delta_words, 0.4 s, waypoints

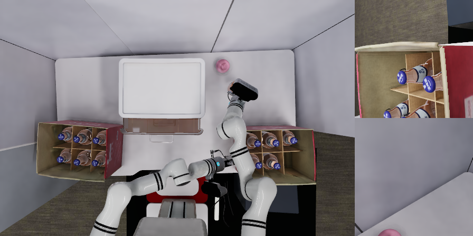R 240 1186 109, 30 80 51, 86 -1 -50, 28. L 231 1140 -190, 77 64 7, -64 77 -4, 18. Camera 1400, -3 100 -2, 100 3 0

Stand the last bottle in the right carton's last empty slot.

R right 2 up 6 away 4 tipaway 1 close 28 L left 2 down 2 tipaway 0 close 18
